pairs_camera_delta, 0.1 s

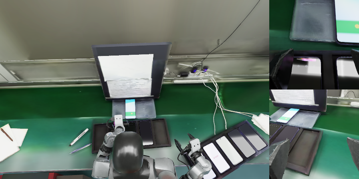R 267 270 915, -40 -59 71, 92 -30 27, 80. L -96 216 1096, -4 -29 96, 100 -8 2, 79. Camera 1086, -2 -56 -83

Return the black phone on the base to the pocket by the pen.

L: position x=+8 y=-15 z=+8 rotation rx=+1.2 ry=-0.2 rz=-0.3 grip=+1
